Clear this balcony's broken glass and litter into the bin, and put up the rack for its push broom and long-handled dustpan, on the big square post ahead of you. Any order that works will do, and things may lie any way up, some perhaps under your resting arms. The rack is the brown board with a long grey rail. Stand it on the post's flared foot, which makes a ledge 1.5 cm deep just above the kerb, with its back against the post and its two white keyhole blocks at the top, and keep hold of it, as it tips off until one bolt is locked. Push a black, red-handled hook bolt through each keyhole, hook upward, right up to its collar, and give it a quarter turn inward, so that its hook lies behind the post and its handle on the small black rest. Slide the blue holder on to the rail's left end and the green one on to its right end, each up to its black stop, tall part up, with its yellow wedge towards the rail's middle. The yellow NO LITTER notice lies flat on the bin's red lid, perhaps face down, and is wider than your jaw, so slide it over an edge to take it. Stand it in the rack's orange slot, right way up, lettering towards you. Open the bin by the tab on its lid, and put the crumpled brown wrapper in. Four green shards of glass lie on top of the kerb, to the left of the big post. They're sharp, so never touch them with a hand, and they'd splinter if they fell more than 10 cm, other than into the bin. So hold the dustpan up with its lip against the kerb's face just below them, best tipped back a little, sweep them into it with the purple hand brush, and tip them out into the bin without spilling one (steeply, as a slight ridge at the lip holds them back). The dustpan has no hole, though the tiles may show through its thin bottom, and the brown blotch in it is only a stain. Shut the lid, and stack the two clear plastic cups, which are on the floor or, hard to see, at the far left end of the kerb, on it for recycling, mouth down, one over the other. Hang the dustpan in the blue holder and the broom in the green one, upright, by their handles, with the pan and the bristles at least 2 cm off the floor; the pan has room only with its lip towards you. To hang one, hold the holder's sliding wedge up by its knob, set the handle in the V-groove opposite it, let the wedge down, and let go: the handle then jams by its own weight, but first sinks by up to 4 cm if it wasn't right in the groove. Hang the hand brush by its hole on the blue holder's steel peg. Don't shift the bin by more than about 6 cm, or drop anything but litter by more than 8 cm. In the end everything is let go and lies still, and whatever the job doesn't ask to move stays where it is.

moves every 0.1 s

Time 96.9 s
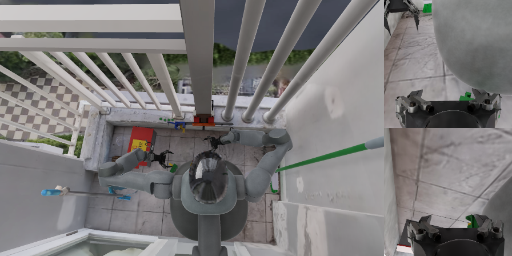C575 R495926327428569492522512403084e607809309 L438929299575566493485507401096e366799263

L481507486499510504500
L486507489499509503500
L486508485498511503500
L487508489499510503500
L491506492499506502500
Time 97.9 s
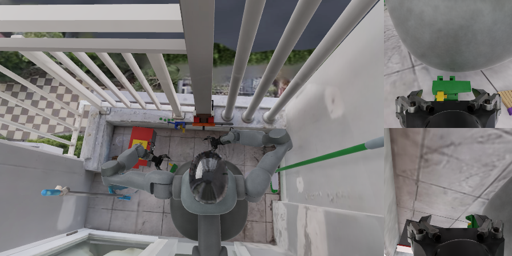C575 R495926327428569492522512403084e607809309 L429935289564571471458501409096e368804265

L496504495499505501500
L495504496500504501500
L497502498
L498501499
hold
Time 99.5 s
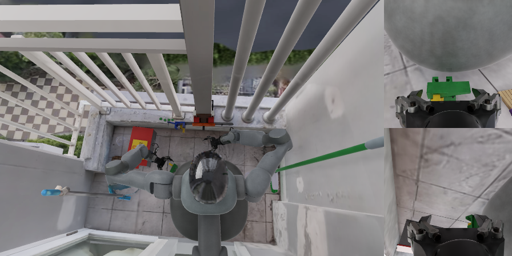C575 R495926327428569492522512403084e607809309 L433941285562571466452499412096e371810267

L499502498
L498501498
L499501498
L499501499
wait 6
L502503497
L505507495
L505505497
L504504498
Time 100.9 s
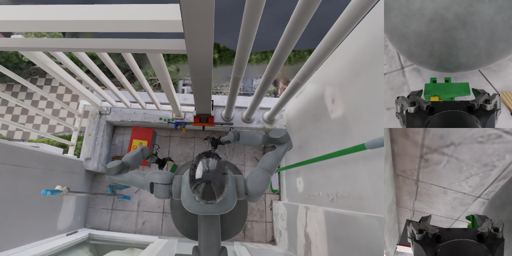C575 R495926327428569492522512403084e607809309 L434943284562571466453499412096e371811267

L503505498501500501500
L505506497
L506504497
L506504498500500501500
L505505497
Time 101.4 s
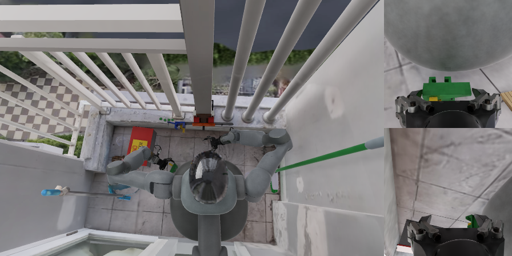C575 R495926327428569492522512403084e607809309 L435946283560572466453498412096e372812266

L505502497
L503501498500500499460
L501500500500500500460
L501500500500500500460
L501500500500500500460
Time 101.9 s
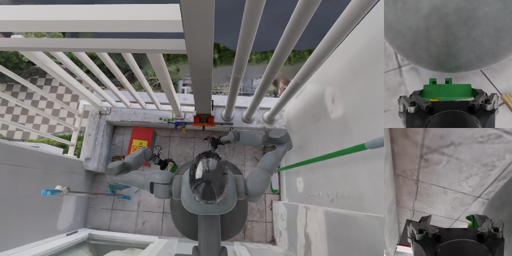C575 R495926327428569492522512403084e607809309 L436946282560572466453498412090e372813266

L500500500501500500460
hold
hold
hold
hold
R517488501503496494500 L500486501
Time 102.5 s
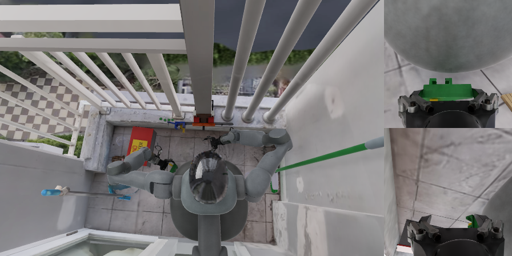C575 R496925327429570491524512404084e608807309 L436946282560572467453499412090e372812266

R534476502506492488500 L500473501
R538474504507492488500 L502468503499500499490
R536481499506494489500 L506471506
R531487497504495490500 L506476507500499498490
R531490498505496492500e508471500 L509476515497496497490
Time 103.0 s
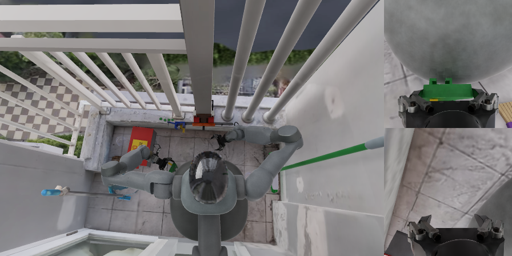C575 R513916328446584492538516409084e615791309 L437933283562570465455496411090e368804265

R533494498507496492500e507471499 L514476523494493496490
R537498496507496490500 L517475530495492495490
R522498495504498494500 L509486518497496497490
R523498497504499495500 L510488517496496497490
R533499498505499493500e502474500 L516483522493493495490
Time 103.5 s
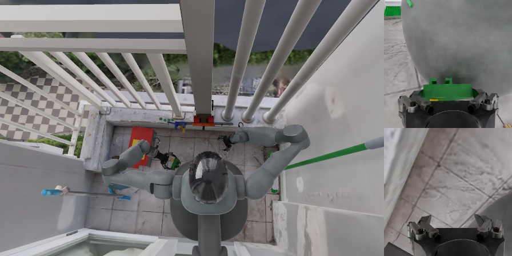C575 R527914327457590499545520413084e619781307 L445923292571562465464489407090e369805267

R538499497506500492500e501469501 L519479529494491494490e505511502
R525501494503499494500 L509488519497495497490e503508498
R523501491500500496500 L511491516496495497490
R532499496501502494500e500479498 L518487519493493496490
R539499495501504492500e499474499 L522484526493492495490
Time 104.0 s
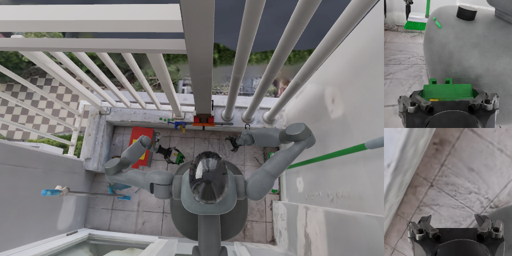C575 R542914326468595504545520413084e619770307 L453916302579552468475480405090e371810269

R524500494501501495500 L512490518497495497490
R521499491496503496500 L513492516496495497490
R527497490491506495500e493481503 L520488520492492495490
R527497493492506495500e491480506 L523487523493492494490
R526498493491504495500 L522487521493492495490
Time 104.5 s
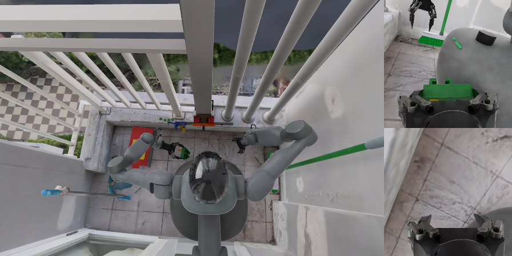C575 R554913321475597496540506409084e617762307 L463911310586542473485470406090e374815272

R523497490487505496500 L525485521491490495490
R519497496490505497500 L523486518493492495490
R519498498491505497500 L523485515493492495490
R521497494488506497500 L526482515492491494490
R518498498491505498500 L524484510494493495490
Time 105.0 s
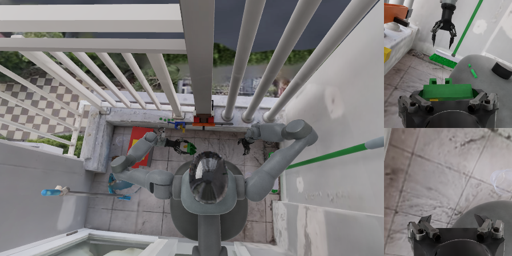C575 R564911316479595477531484406084e616761308 L475903318593531482497456410090e376818272

R518498498491505498500 L525483506493493495490
R520497494487507498500 L528479507491491494490
R518499497490505498500 L524481505493493495490
R520500498491505498500 L525482504493493495490
R522499494488507499500 L529480506491491494490
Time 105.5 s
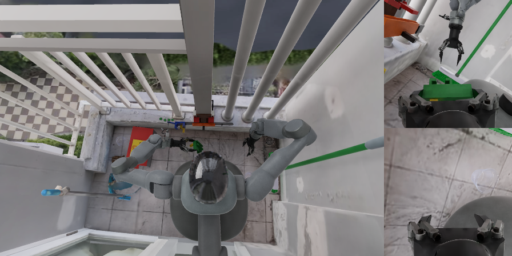C575 R571910313478590462523467408084e616762308 L486896322597523491505444417090e377819271

R521500497491506498500 L527482503493493494490
R523501499492507498500 L528482504493493494490
R525500496489508499500 L531482508492491494490
R526502497491508499500 L530483505493493494490
R515502501496504499500 L530484505493493494490e508514491
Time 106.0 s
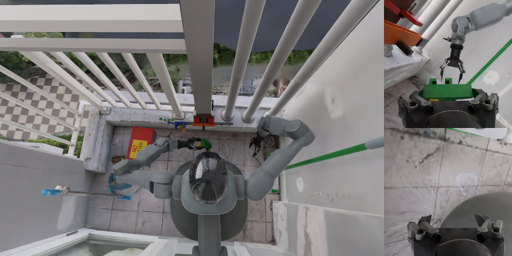C575 R583910310473582449511450414084e617768309 L502888325599512505512431429090e379824268

R505501501 L531485510492492495490e510517490
L532483508492493494490
L532484509493492494490
L533487510493492494490
L534486509492493494490
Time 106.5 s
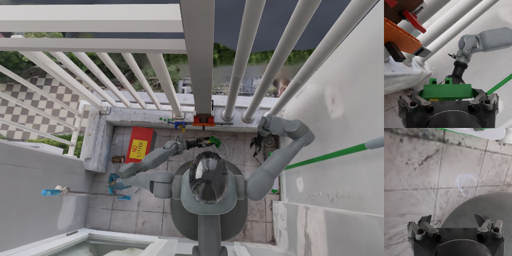C575 R583910311473581449510449414084e617769309 L518883330598505518515419443090e385832265

L533487512493492494490
L534487512493492494490
L535488512493492494490
L521490508496495496490
L521492509496496497490e517515494
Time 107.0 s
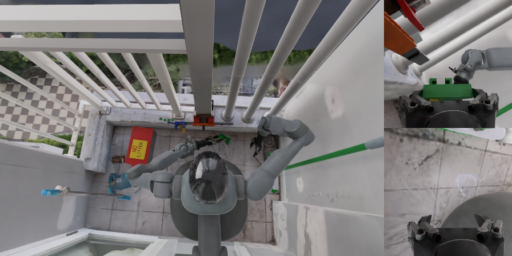C575 R583910311473581449510449414084e617769309 L533880335596501529515412455090e394841263

L526493515494494496490e524520493
L534489515493492494490
L519495510496495497490
L519495511496495497490
L525497517494493496490
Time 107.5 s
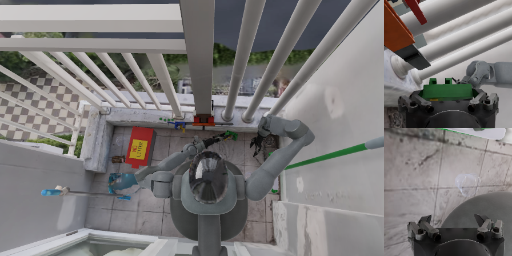C575 R583910311473581449510449414084e617769309 L544878340592500539515408465090e404849261

L534493517493493494490
L520497511496495497490
L518499514495494497490
L521501518492492495490
L523498515493492494490e534513492
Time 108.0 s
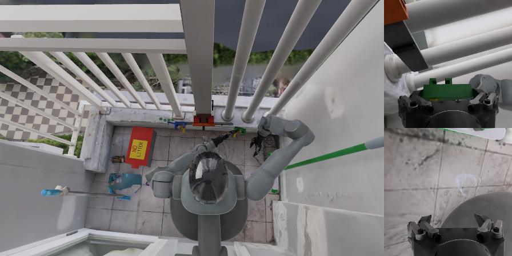C575 R583910311473581449510449414084e617769309 L559877348586497550509403479090e420856260

L513504517492491495490e528510490
L506507518491490495490
L504506515493492496490
L499506510494494496490
L495506508495495497490
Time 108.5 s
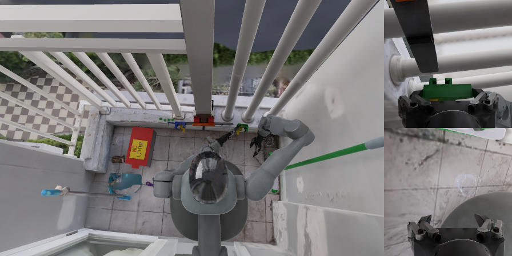C575 R583910311473581449510449414084e617769309 L562880354579499561504400493090e430860256

L494505507497495498490e499500502
L495503506497496498490e498499505
L496502505498497498490
L495503506498497498490
L496503505497497498490
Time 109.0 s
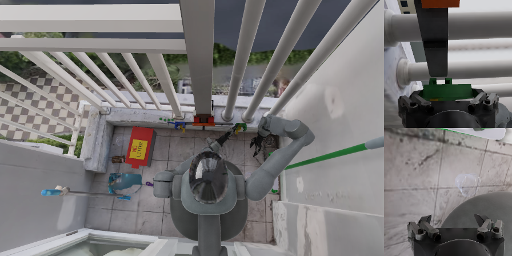C575 R583910311473581449510449414084e617769309 L560883356575500566501400499090e430860255

L497501504498498499490
L498499503e496499507
L498498503e496499507
L499497502
L499497502
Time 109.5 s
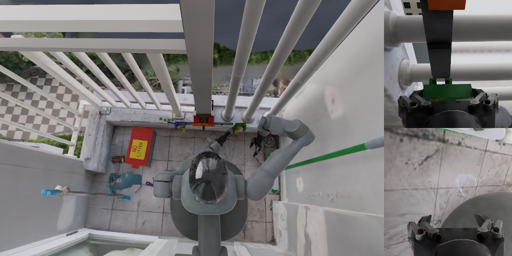C575 R583910311473581449510449414084e617769309 L559884357574501567500400501090e430860256

L499497502
L499497502
L499497502
L499498502
L499498501
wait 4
L497500501501500499490
L495500501
L494503500500500499490
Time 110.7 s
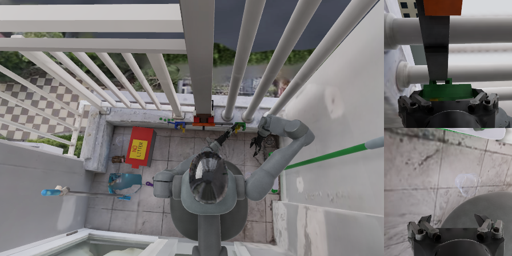C575 R583910311473581449510449414084e617769309 L558882358574499567499400499090e429860257

L494503499
L495504499e492498505
L495503499e491497507
L496500500
L497499499
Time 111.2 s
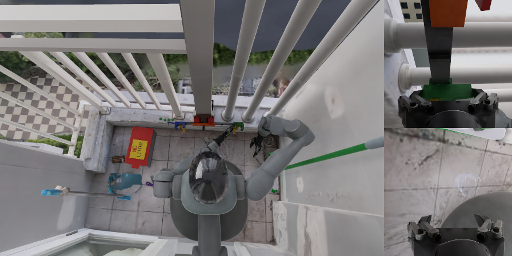C575 R583910311473581449510449414084e617769309 L555883358574499567498400500090e426859258

L496499499
L496500499
L495500500
L495500499
L497500499
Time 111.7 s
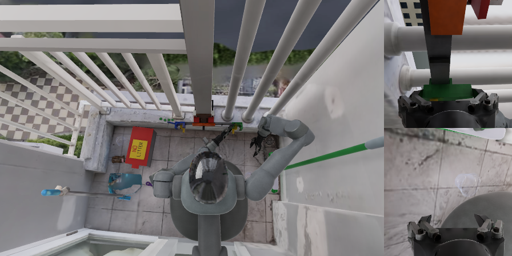C575 R583910311473581449510449414084e617769309 L553883358574499567499400500090e424858258

Le497499504
Le498499504
hold
hold
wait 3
L497500500
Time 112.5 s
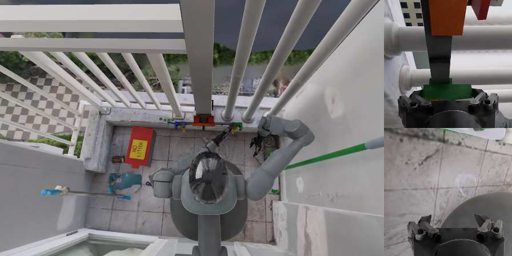C575 R583910311473581449510449414084e617769309 L553883358574499567498400500090e423858258

L493500500
L489500501
L487500501
L486500500
L486500500
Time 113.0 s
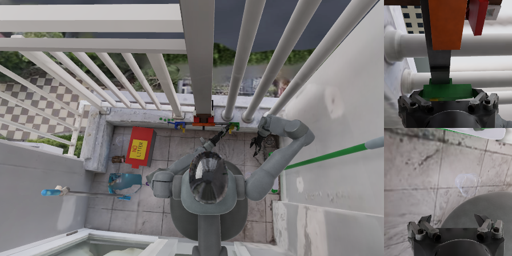C575 R583910311473581449510449414084e617769309 L548883358574499567498400500090e420857258

L487501500
L487500500
L486500500
L487500501
L492500500
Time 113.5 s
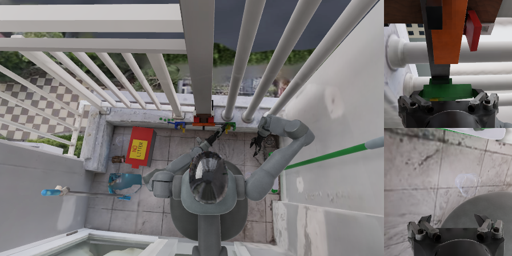C575 R583910311473581449510449414084e617769309 L541883358574499567498400500090e415855257

L493500500
L492500500
L492501501
L493501501
L493501500
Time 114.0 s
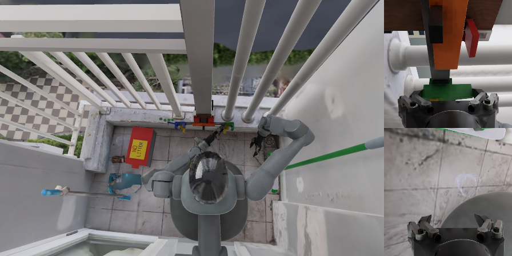C575 R583910311473581449510449414084e617769309 L538883358574498567498400500090e413854256

L493500500
L493500501
L496500501
L498501501
L498502500
L498502500
L498502500
L498502501
L498502501
L498502501
L498502501
L498502501
L498502501
L499502501
L499501501
L499501500
hold
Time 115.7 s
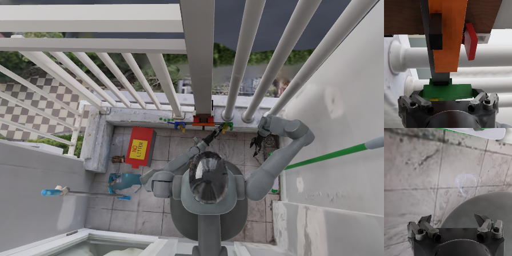C575 R583910311473581449510449414084e617769309 L536883358574498567498400500090e411853256

L499501500499500499514
L499501501499500499508
L499502501500500500506
hold
L502501498
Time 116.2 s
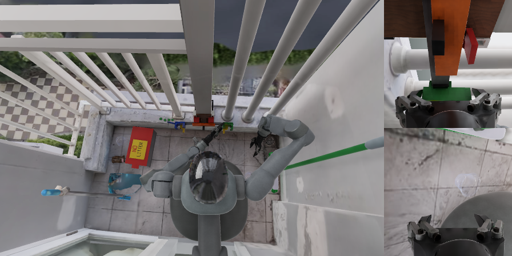C575 R583910311473581449510449414084e617769309 L535883359574498567497400500096e410853255

L502500498
L503500498
L492500488
L482501479
L474503475498497503464
L474499477496494504464
L484496482497496502474
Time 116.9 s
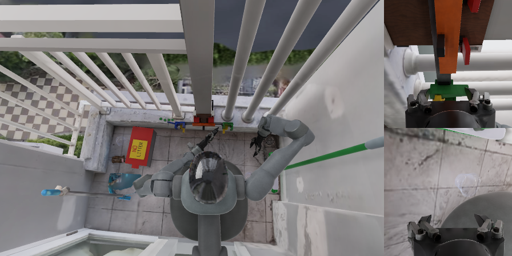C575 R583910311473581449510449414084e617769309 L524884350570503571501400503065e401848247

L481497486496495503492
L473500487494492505500
L473500485493492504500e488487473
L474499487493492503500e490488474
L469501490493491503500
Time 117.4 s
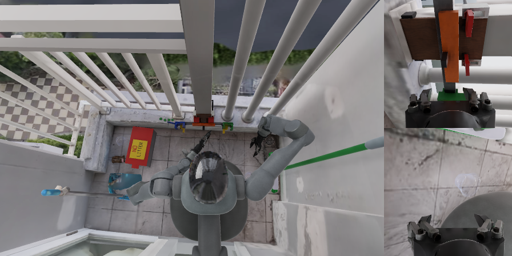C575 R583910311473581449510449414084e617769309 L508886345558517580508401515061e394841236

L469502491492492503500
L470502492492492502500
L468502494492492501500
L468504494491492501500
L482501497495495501500e496492488
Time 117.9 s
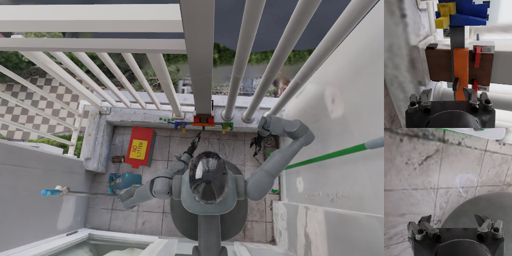C575 R583910311473581449510449414084e617769309 L491889343545531584509405530061e387832230

L483500496495496501500e497492487
L473504495492494500500
L466504496491492501500
L481502498495496501500
L483501497494496500500
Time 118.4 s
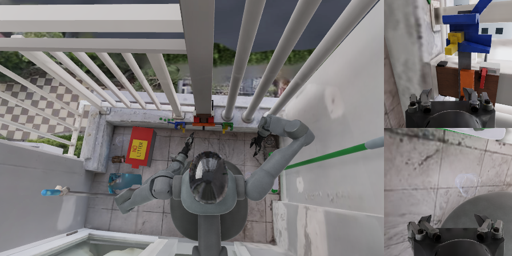C575 R583910311473581449510449414084e617769309 L478891342535542584507410542061e384826226

L473505495491494500500e495487487
L468503495491493500500e495485485
L467503494490493500500
L466503495489494500500
L470502496490494500500
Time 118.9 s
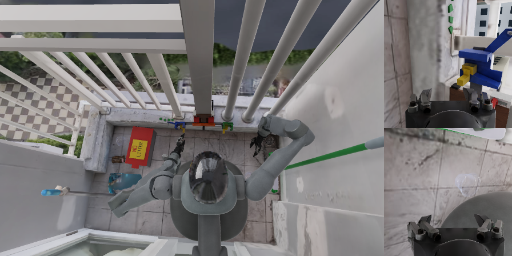C575 R583910311473581449510449414084e617769309 L460894340525557578500419559061e379818223

L469502495490494500500e496486490
L469503493489495499500e497486488
L469502495490495499500
L469502496490496500500
L468503495489496500500
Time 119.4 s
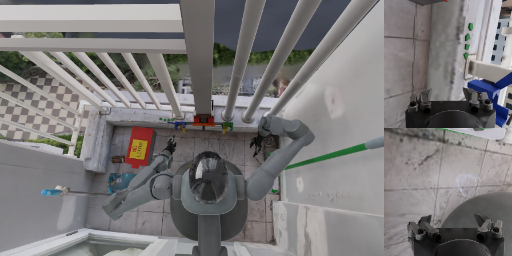C575 R583910311473581449510449414084e617769309 L445896337518571568494431573061e376810220

L467503496489496500500e501493491
L466504496490497500500e506499486
L464505496490497500500
L462506495490497501500
L477503498494499501500e509509490
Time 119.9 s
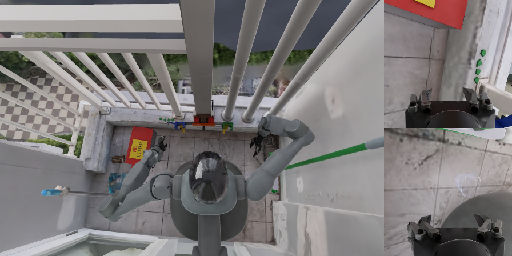C575 R583910311473581449510449414084e617769309 L426898335514583554490447584061e375806218

L477505497494500501500e513516487
L471506496493499500500
L461505499492499501500
L477505497494500501500e508512497
L475505497495500501500e512518494
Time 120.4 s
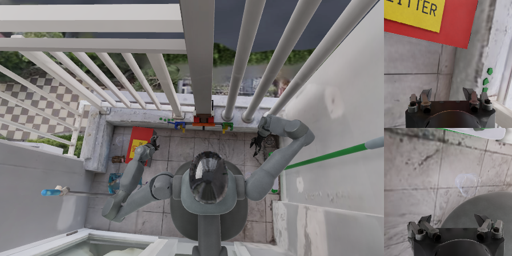C575 R583910311473581449510449414084e617769309 L413901334514589543491458590061e378811216

L473506495494500500500
L461505498493500502500
L477504497495501501500e507514501
L475503497496501501500e512520498
L473505495495501500500
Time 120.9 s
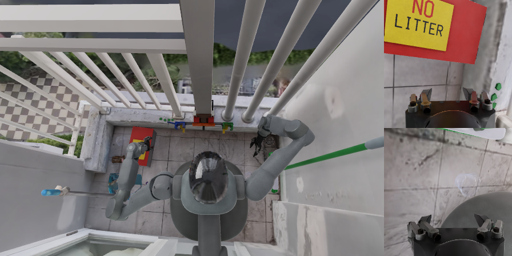C575 R583910311473581449510449414084e617769309 L399902332513593534494466594061e380815217

L462504497494501502500
L477504497496501501500e505511505
L476503496496501501500e509517503
L472505494495501501500
L462503496495501502500
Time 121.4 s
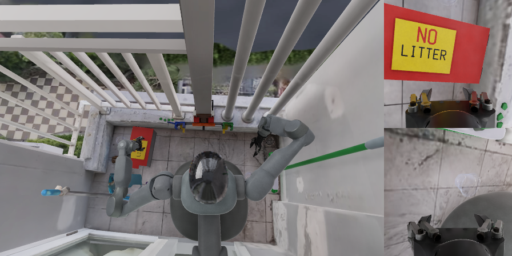C575 R583910311473581449510449414084e617769309 L384904330511596526497474597061e379818221

L477503496496501501500
L476505495496502502500e500506507
L471507493495504502500e499505510
L464508493494502502500
L477505495496501501500
